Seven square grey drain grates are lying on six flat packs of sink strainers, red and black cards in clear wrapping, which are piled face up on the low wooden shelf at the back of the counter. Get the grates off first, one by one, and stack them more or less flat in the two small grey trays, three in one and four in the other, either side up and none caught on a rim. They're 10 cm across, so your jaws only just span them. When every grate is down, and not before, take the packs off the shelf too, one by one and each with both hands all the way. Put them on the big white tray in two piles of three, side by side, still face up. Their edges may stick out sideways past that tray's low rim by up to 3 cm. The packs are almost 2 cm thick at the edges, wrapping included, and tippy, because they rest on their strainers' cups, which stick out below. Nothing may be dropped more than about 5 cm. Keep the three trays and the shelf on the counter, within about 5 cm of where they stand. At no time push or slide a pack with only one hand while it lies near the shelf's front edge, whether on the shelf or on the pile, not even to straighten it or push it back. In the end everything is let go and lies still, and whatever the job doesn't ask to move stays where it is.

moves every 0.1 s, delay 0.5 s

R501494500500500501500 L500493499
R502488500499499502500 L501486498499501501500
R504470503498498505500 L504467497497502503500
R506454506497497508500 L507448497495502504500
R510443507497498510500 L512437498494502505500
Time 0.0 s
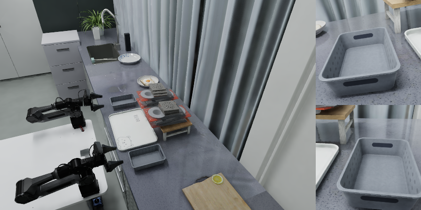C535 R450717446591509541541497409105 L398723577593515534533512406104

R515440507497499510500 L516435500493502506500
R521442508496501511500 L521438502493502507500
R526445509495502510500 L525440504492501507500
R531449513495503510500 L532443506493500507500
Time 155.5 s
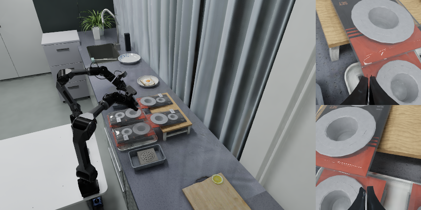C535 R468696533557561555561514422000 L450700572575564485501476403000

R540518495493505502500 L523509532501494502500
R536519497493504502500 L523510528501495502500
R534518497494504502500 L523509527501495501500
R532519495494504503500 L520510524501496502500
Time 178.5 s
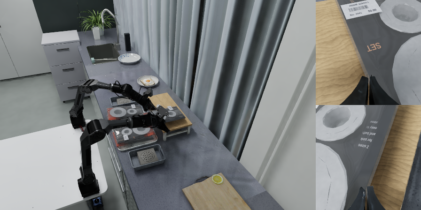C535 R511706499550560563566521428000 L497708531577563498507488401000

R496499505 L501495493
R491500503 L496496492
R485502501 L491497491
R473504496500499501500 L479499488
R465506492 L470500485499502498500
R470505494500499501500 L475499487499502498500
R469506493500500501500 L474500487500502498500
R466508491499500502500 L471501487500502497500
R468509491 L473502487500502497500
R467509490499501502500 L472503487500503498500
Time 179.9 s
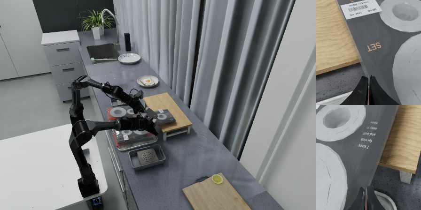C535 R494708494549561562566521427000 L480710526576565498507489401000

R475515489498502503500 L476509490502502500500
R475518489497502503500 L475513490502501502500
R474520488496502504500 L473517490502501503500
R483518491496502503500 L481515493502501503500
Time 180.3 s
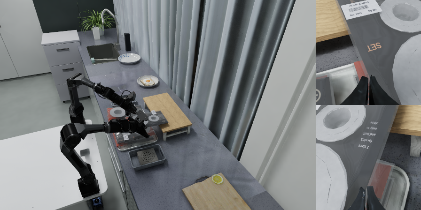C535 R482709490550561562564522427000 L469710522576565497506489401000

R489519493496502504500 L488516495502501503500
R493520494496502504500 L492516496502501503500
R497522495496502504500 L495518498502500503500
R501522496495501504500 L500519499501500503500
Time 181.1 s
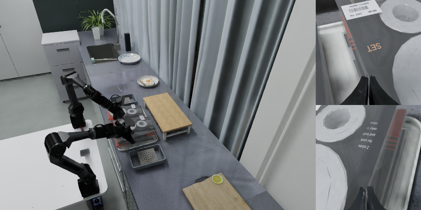C535 R463714484547564560561525425000 L451716516573569495505487401000

R513521493496503501500 L508519515506497501500
R516520489495504501500 L507521524507495503500
R518517485495505501500 L506519531509494504500
R521514481495506501500 L505517538510493504500
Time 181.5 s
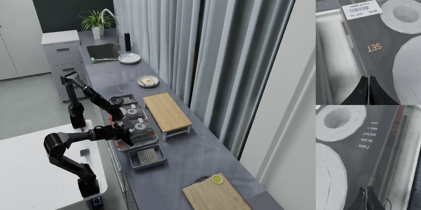C535 R461718484545566560561525425000 L449719516571570494506486401000

R521503481495506501500 L504507539510493504500
R521493482495505501500 L503498539509492505500
R519480485496505500500 L503488536509492505500
R519472486497505499500 L503481533509492504500
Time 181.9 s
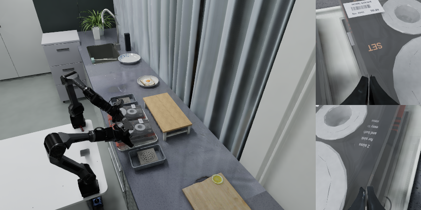C535 R461720484545566560562526426000 L449721516571570494506485401000

R515474483498505497500 L499481532509493502500
R512477479499504496500 L494484531509494500500
R509481475500504494535 L489487529509495498535
R508482474500503493535 L486488527508496496535
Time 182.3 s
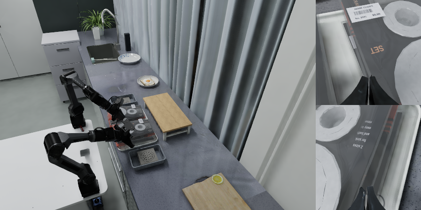C535 R462718481545567560561526425000 L449719517572569492504485401000

R507484476501502492540 L486492528509496495540
R507486477501502493540 L488495529509495496540
R510492481501503495540 L495502528510494498540
R513499485500504498540 L500508527510493500540
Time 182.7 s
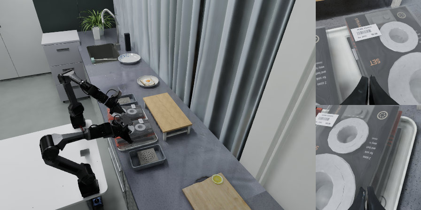C535 R461706478546564562563525427005 L446706519575566491503484401005

R516505489499505501531 L505516526510492503529
R518509491498506503516 L508520525511491504514
R519511492498506504500 L509522525511491505500
R519511492498507504500 L510522525511491505500
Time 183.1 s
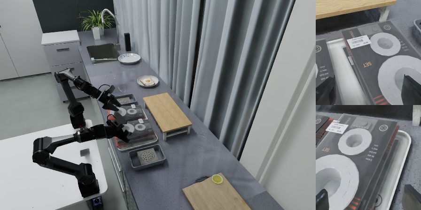C535 R457697473551555566568521430066 L440696519581557486496482402067

R519511492498507504500 L510522525511491505500
R519510492498507504500 L510522525511491505500
R517509492499506503500 L509520522509492505500
R514506494499504502500 L506514515506495503500
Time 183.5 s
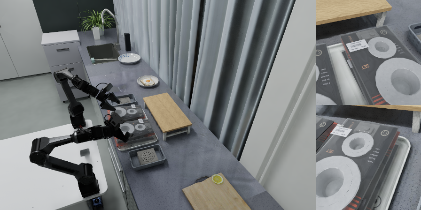C535 R456695472552553568570519431104 L438693519583554485494481402103

R509503497 L503508508503497502500
R504501500 L502503504
hold
R500498501
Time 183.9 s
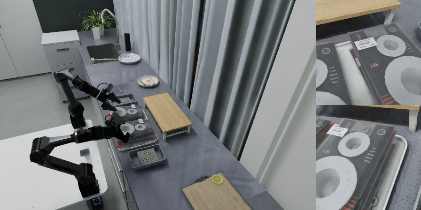C535 R458696471553554566568520429104 L439696523582556491498487401103

R499498501
hold
hold
hold
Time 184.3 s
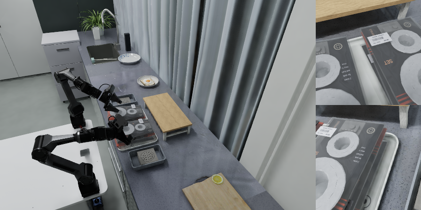C535 R461698469554556563565520427104 L440698526581559496502490400103

hold
hold
hold
hold
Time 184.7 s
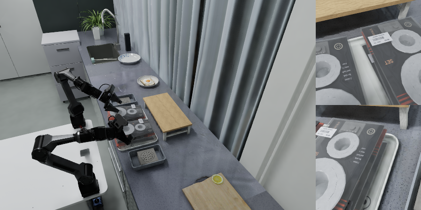C535 R461697469554555564565520427104 L440699526581559496502491400103

hold
hold
hold
hold
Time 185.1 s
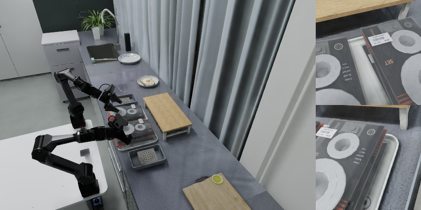C535 R461697469554555564565520427104 L440698526581559496502490400103

done
